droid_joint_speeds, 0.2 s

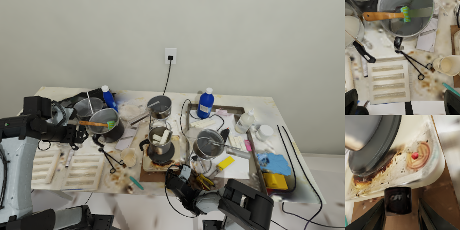R joints 61 92 20 34 26 65, 230 -50 28, 73 40 -56, -1 -80 -59, 41. L joints 14 77 98 -84 7 12, 274 355 307, 47 -1 -88, 0 -100 1, 98. Camera -65 -50 869, 64 1 -77, 4 -100 2

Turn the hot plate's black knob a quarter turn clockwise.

[-0.02, -0.01, 0.01, -0.03, -0.03, 0.00, 0.53, 0.00, 0.00, 0.00, 0.00, 0.00, 0.00, 0.00]
